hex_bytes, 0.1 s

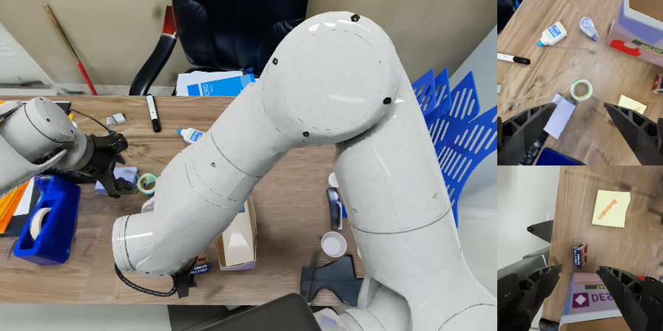R -127 671 86, 0 100 0, -17 0 98, 62. L -291 648 282, 23 97 13, 49 0 -87, 77. Camera 770, 0 90 43, 100 0 0

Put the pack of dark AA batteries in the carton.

7F68058867F87F87F53A5800800800800800800029
